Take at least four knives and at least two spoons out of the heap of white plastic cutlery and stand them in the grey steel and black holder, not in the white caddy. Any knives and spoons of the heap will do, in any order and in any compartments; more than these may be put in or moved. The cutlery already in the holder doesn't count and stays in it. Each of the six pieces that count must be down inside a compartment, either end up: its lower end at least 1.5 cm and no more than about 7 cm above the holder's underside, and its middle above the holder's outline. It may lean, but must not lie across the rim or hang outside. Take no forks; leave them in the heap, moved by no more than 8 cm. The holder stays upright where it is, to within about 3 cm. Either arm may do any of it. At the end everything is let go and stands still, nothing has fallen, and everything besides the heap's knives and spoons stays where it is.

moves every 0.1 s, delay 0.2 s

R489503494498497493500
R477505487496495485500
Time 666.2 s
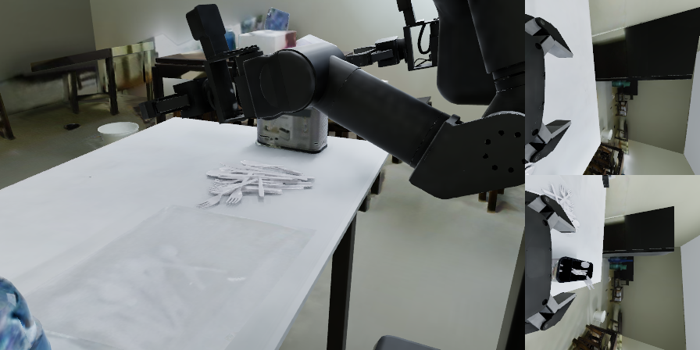C522 R549542534408523531532498595107e675505486 L458550454422530555558499582107e574544382

R469498484496493485460e487535547
R468495484496493486460e472549553
R469498484497492485460
R468497484497494486460
R469500483497496486460
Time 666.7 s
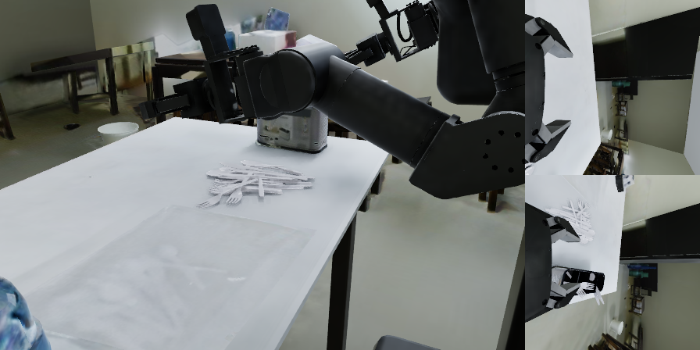C522 R540548527416551520523499597074e667519500 L458550454422530555558499582107e574544382

R469503481497496489464e410548524
R477497488498498494479e440523539
R484508492498500488492e441513548
R483516487497500482500e436508554
R482523479496501478500e438499565
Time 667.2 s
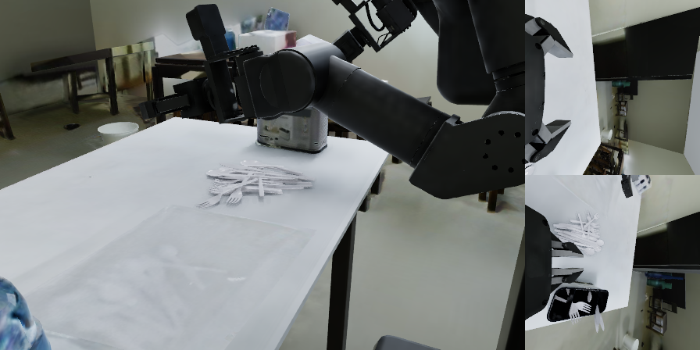C522 R529551518427567512517501599021e636540511 L458550454422530555558499582107e574544382

R483528475495502474500e441477600
R490528482496502476500e453472591
R499537488500503474500e452459589
R495533484500502480500
R494519485500500488500
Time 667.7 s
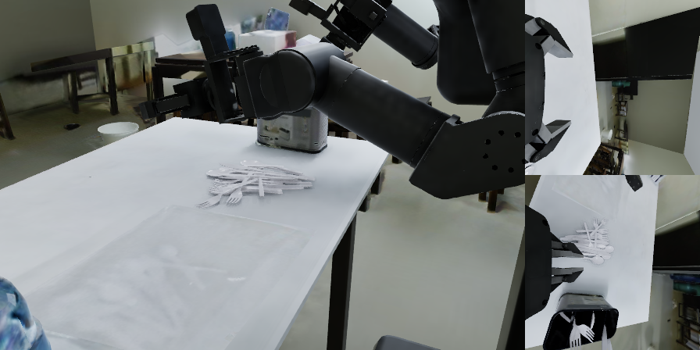C522 R523559508448585507521505598021e616536538 L458550454422530555558499582107e574544382

R493518485500500489500e457474523
R492522481499502486500
R493518487500501489500
R491516486499501490500
R492518484498502489500
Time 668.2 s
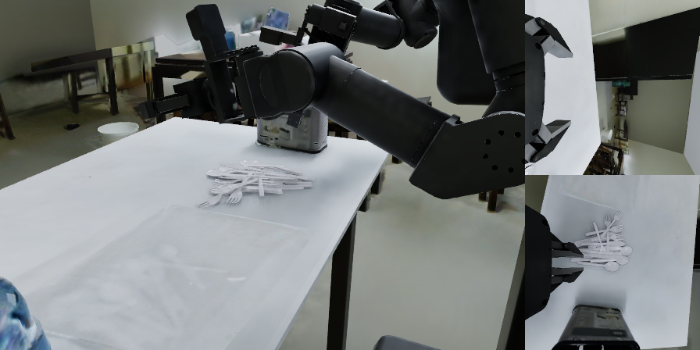C522 R521571499472596505525502597021e595523555 L458550454422530555558499582107e574544382

R492517484499502490500
R495510491499501494500
R496508493499501495500
R496509492499501494500e480488500
R496509491499501495500e477485501
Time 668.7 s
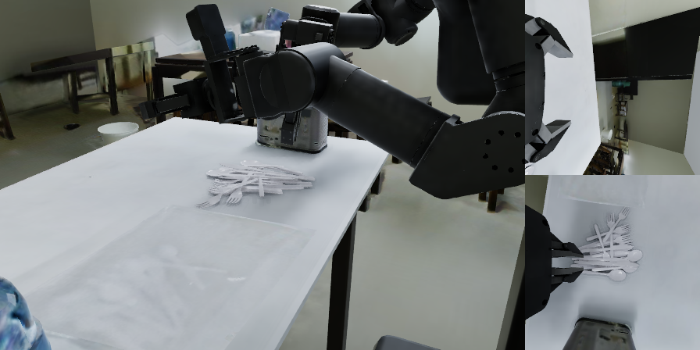C522 R518579492488599502528501596021e582521551 L458550454422530555558499582107e574544382

R495506497501501497500
R497506496500501496500
R497506495500500496500e485490499
R497505496500500497500e484486501
R496504497500500498500
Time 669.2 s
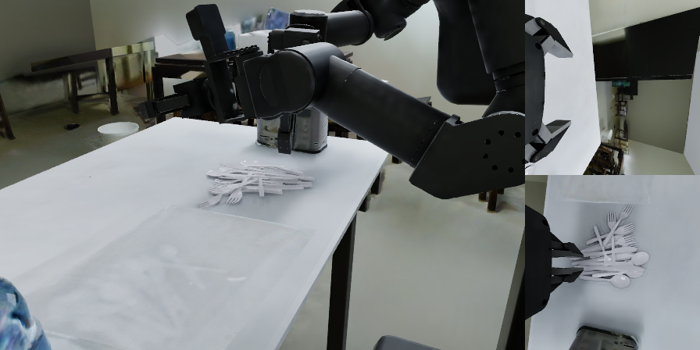C522 R517583488496600500530501595021e575517550 L458550454422530555558499582107e574544382

R497504497500501498500
R499502498e491492500
Re493491502
R499499501
hold
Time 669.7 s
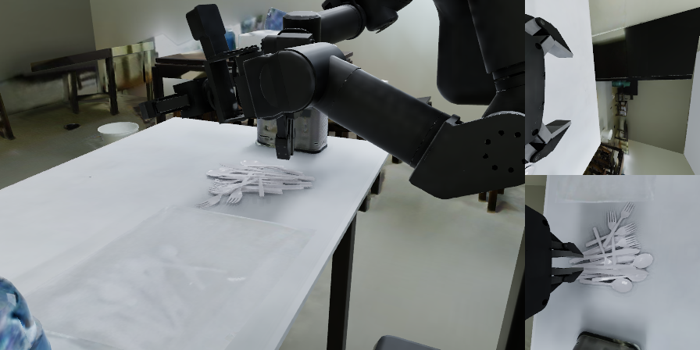C522 R516584486500600500531500595021e570513550 L458550454422530555558499582107e574544382

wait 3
R484502501500498500500
R470504502500496500500
R469502502500497500500
R470502502500497500500e474482487
R466504502500496500500e471480482
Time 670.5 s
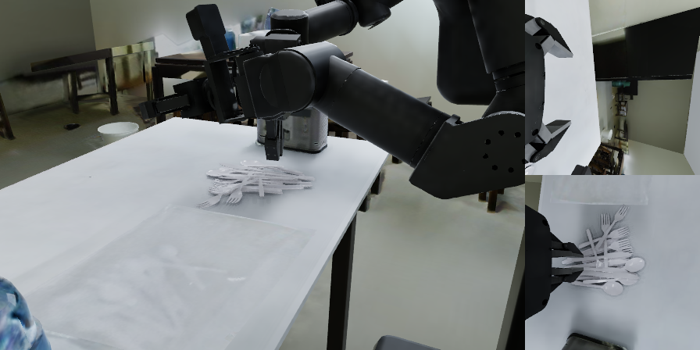C522 R509585487500600500527500596021e564510547 L458550454422530555558499582107e574544382

R469502505502496501500
R470503504502497500500
R467506502501496500500
R473503502
R485511502501499500500
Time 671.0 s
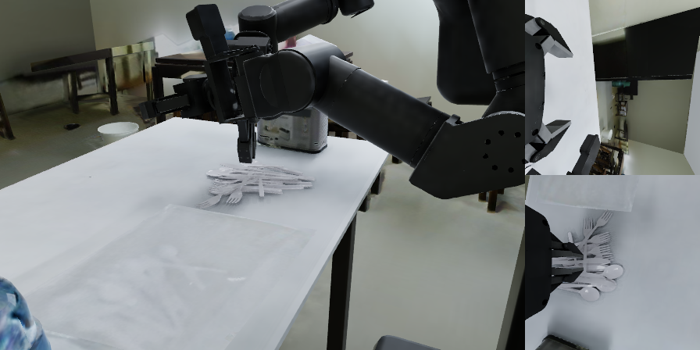C522 R494587487500600499520500598021e553504538 L458550454422530555558499582107e574544382

R492520501
R497520500
R500517501
R501512500
R501509500
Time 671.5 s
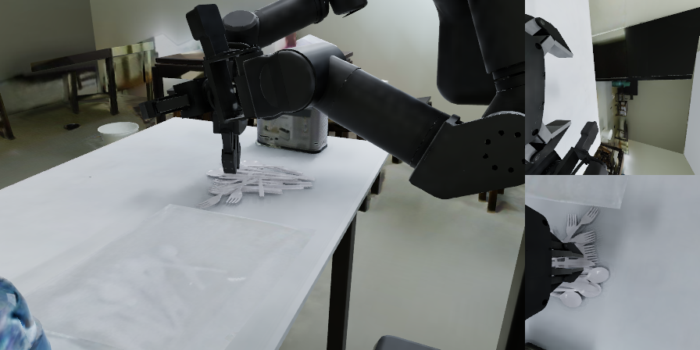C522 R488594488500600500518500598021e548503529 L458550454422530555558499582107e574544382

R501505499
R501503499
R500501499500500500479
R500501499500500500479
R500501499500500500487
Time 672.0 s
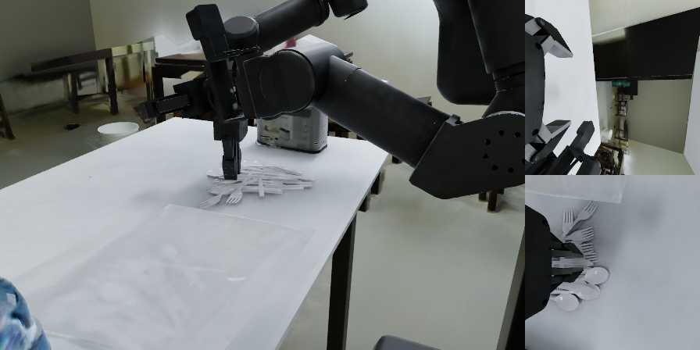C522 R488597488500600500518500598017e548504528 L458550454422530555558499582107e574544382

R500501499500500500487
R500500499500500500487
R500495500
R500489500
R503478500
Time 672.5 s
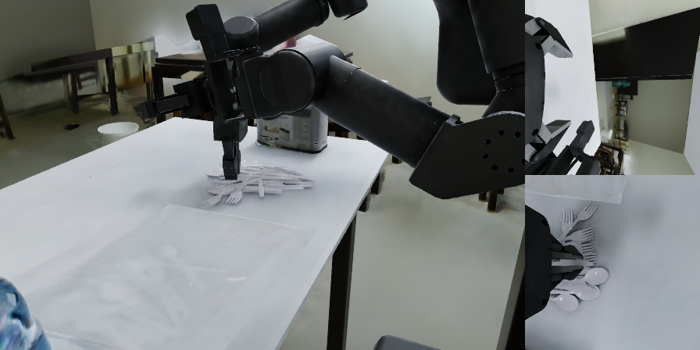C522 R488597487500600500518500598013e548504528 L458550454422530555558499582107e574544382

R506471499
R509477498e510502519
R510487498e509504514
R511494497
R508495498
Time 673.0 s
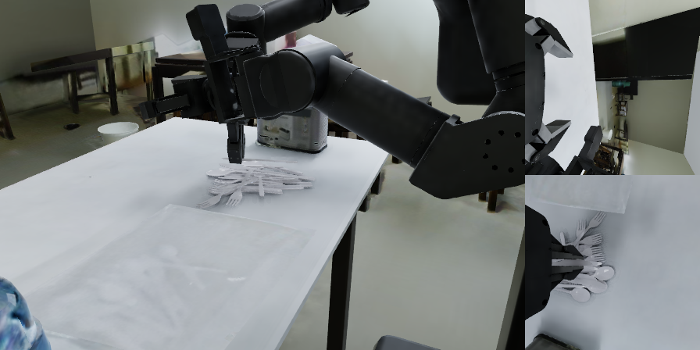C522 R491587487500600501518499598013e550503534 L458550454422530555558499582107e574544382

R507495499
R506496499
R506496499
R507496499
R505497500e499492507
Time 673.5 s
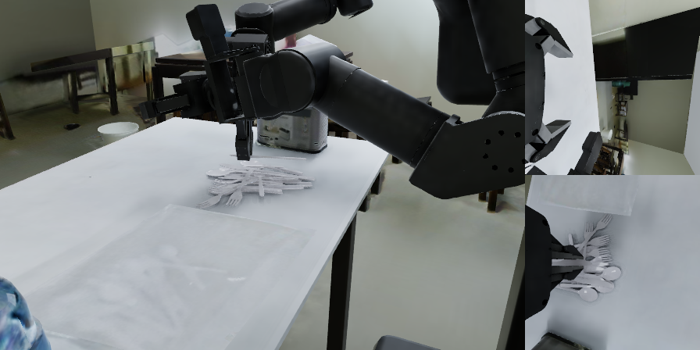C522 R495585486500600500518500598013e553504538 L458550454422530555558499582107e574544382

R502498500e498491504
R499498503
R499499502
hold
hold
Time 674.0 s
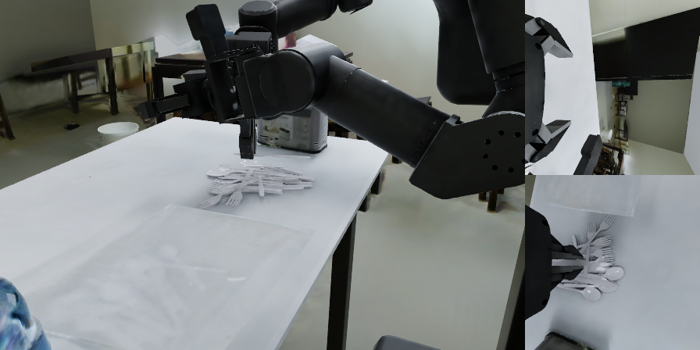C522 R497584486500600500518500598013e555502541 L458550454422530555558499582107e574544382

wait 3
R507484512501500508490
R514469523503501516490
R518461528503501520490
R520460525503500520490
R520460526503501519490
R520461526503501519490
R520461527503501519490e547484530
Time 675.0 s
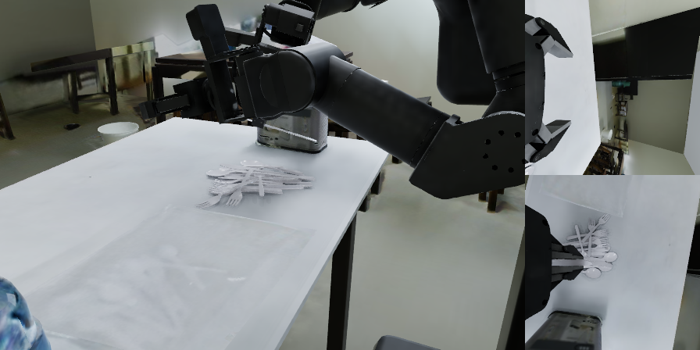C522 R503569499471595507520499598013e571499560 L458550454422530555558499582107e574544382

R520461527503501519490e549483526
R520462527504501520490
R521464527503501519490
R522468528503501518490
R522471531504502519490
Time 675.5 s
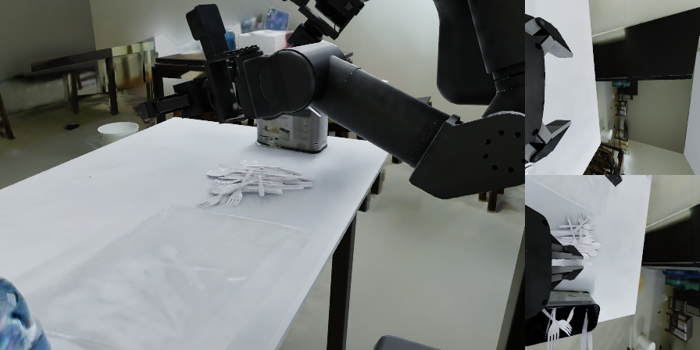C522 R511548513439578513522500598013e596492573 L458550454422530555558499582107e574544382

R523478529503501517490
R523485527502501514490
R518490522502502510490
R519493522502502510490
R519490526502501514490
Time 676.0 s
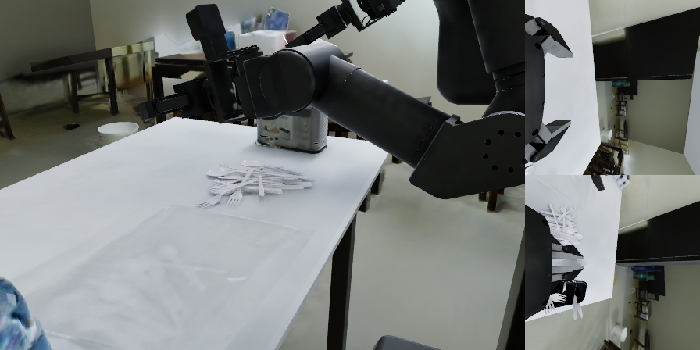C522 R521535528418554519523502597013e626482576 L458550454422530555558499582107e574544382

R519496525502502510490
R520499526502502510490
R520494528502501513490
R520499527502502510490
R517507523502502509490
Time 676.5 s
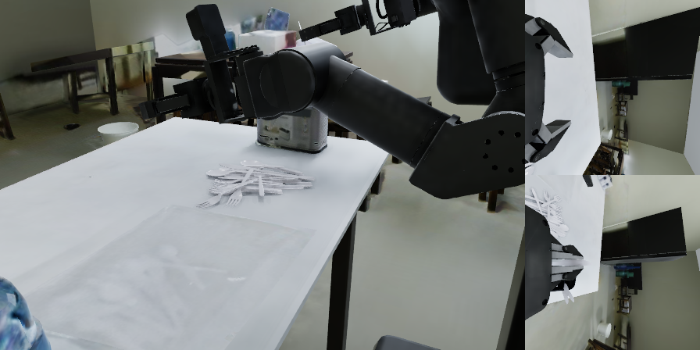C522 R528528540407531521523504597013e641475572 L458550454422530555558499582107e574544382

R516512522502501510490
R513528514501501505490
R508538504
R504530498
R503530498
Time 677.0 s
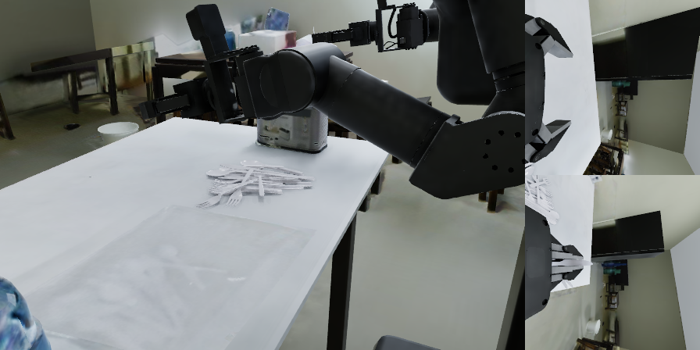C522 R536534550404516524525504597013e643476571 L458550454422530555558499582107e574544382

R503531499
R503531498
R502518498
R501515498
R501515499
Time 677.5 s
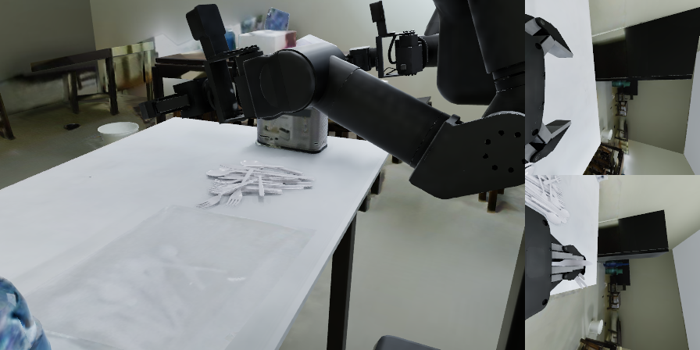C522 R537548550404516524525504597013e635486572 L458550454422530555558499582107e574544382

R502516499e499514497
R502512499e501512496
R502511499
R501509498
R500508499
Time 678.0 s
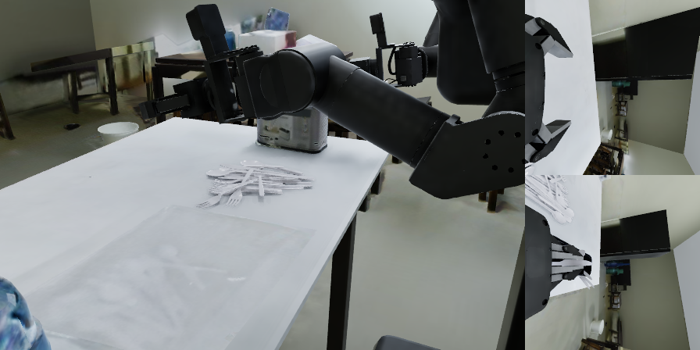C522 R538554550404517524525504597013e634491572 L458550454422530555558499582107e574544382

R500507499
R500508499
R501505499
R501503499500500501514
R500501499500500501511
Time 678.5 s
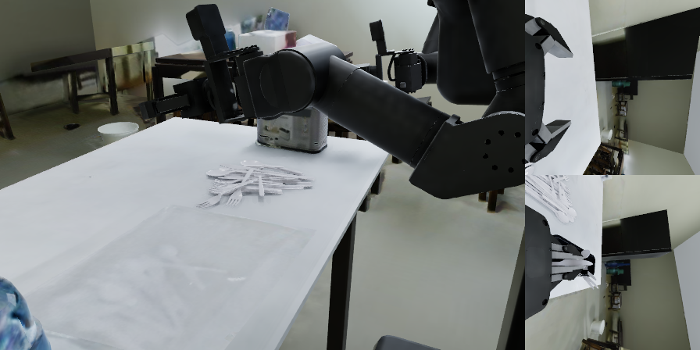C522 R538558549404516524525504597013e632494571 L458550454422530555558499582107e574544382

R500501499500500500509
hold
hold
hold
hold
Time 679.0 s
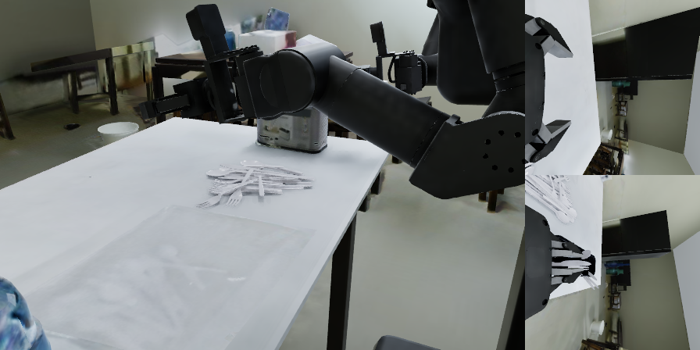C522 R538558549404516524525504597022e633493571 L458550454422530555558499582107e574544382

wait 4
R507491494498500494500
R515481489496501488500
R504485481495501486500
R490495475495501485500
R480499471494500485496
R477500471495501485500
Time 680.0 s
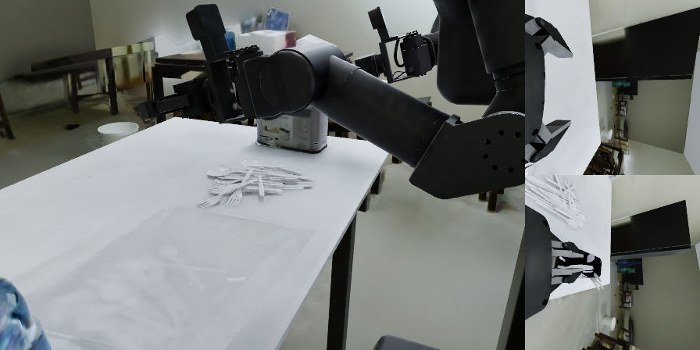C522 R541556544409535524528505596022e637485572 L458550454422530555558499582107e574544382

R481498479497500491500
R480498478496499492500
R480506477495501487500
R481498479497500492500
R480500480497499491500
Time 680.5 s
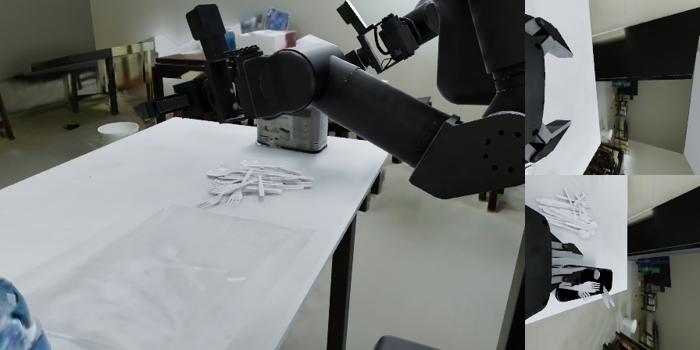C522 R533559532422559523531505595019e630488573 L458550454422530555558499582107e574544382

R480508476495500486500
R481501482497500493500e474518497
R482504484498500492500e473519495
R484516479496502484500
R483506484497500491500
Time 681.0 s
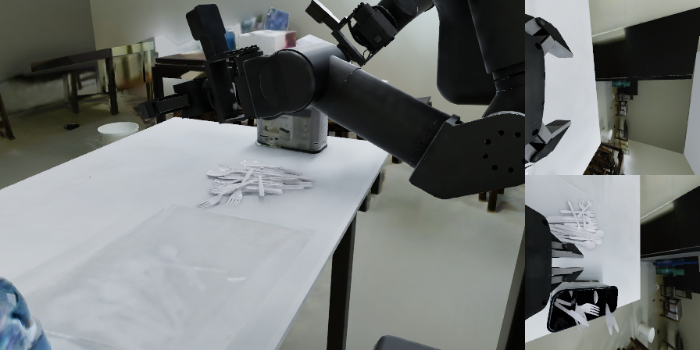C522 R525562521436574518533505594019e615497573 L458550454422530555558499582107e574544382

R482507487497500492500
R484518483495501485500
R478520478495501484500
R478520479495502484500
R481519481495502485500
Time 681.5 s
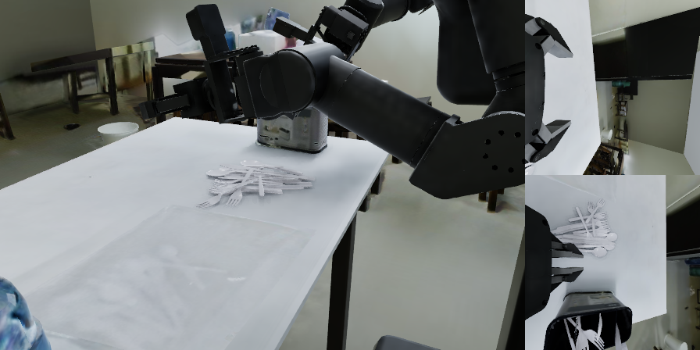C522 R519570512457590513535503594019e598504569 L458550454422530555558499582107e574544382

R483516485497501487500
R486514489498501490500
R491507494498501495500
R494507495499501495500e484493495
R494507494498500494500e481491494
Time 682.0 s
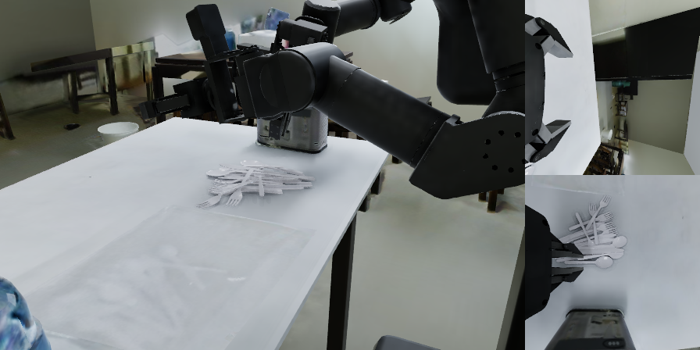C522 R512579503480598507537502593019e580509560 L458550454422530555558499582107e574544382

R492506494499500495500
R493506497499501496500
R495505496499500496500
R495505496499500497500e487492496
R495504495499500497500e486490496
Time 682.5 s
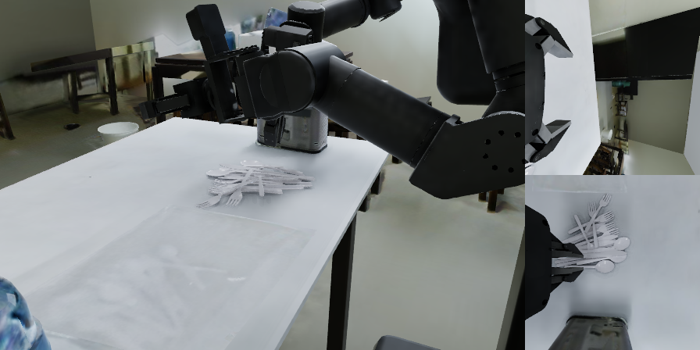C522 R510582500489599504538501592019e573507557 L458550454422530555558499582107e574544382

R495504498500500497500
R496503499
R499502499
R500500500e497495500
Re497495501
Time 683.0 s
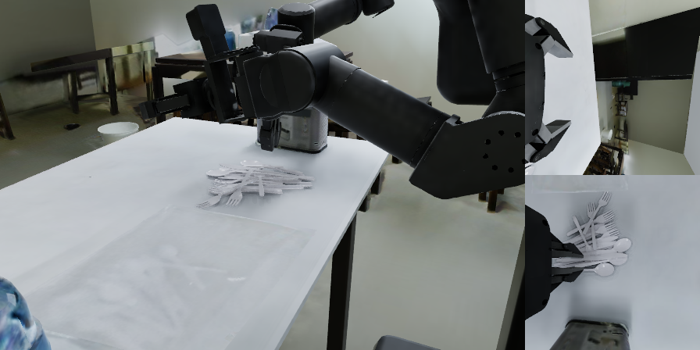C522 R508584498493600503538500592019e569505555 L458550454422530555558499582107e574544382

hold
hold
hold
R485503503500500499500
R470505505499499499500
R471503506
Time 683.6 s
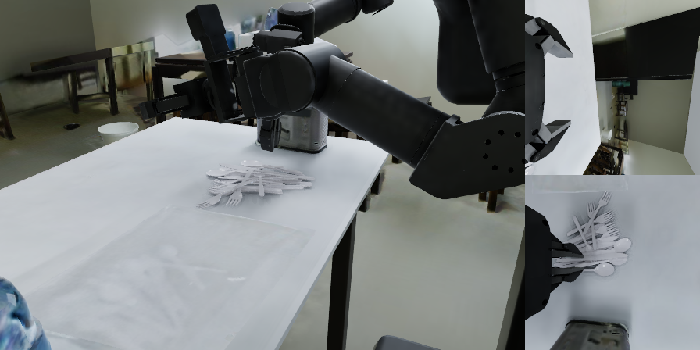C522 R507584498494600502538500592019e567504555 L458550454422530555558499582107e574544382

R472503508501499499500
R468505507
R471503507500500499500
R472505507500499499500
R468507508
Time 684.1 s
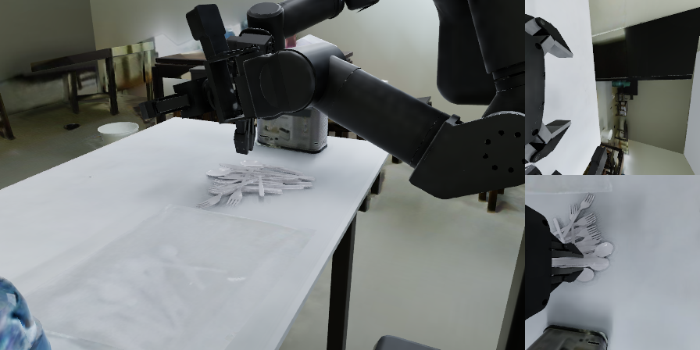C522 R493587501496600501536500593019e558502547 L458550454422530555558499582107e574544382

R476504507
R488511505
R494520503
R498520501
R500516501
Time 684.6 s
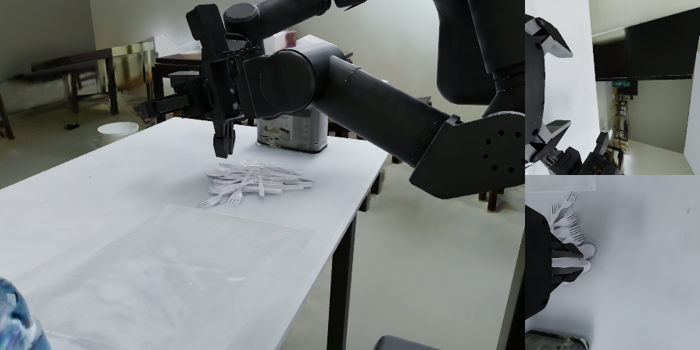C522 R483591503496600501535500594019e550500537 L458550454422530555558499582107e574544382

R501511500
R501508500
R500505501
R500503501
R500501500500500499480
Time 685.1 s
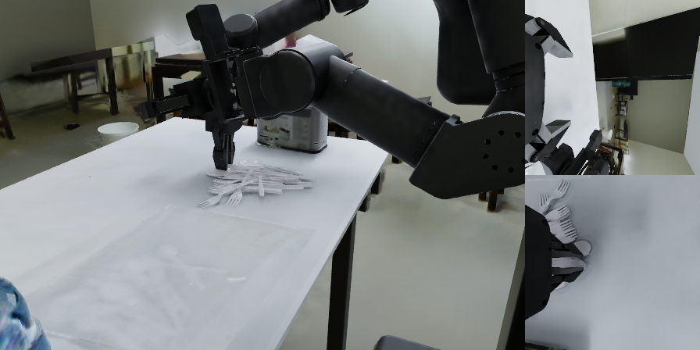C522 R482597503496600501535500594019e549502533 L458550454422530555558499582107e574544382

R500500500500499499480
R499500500500500500488
R499500501500500500488e502504500
R500500500500500500488
R501495499
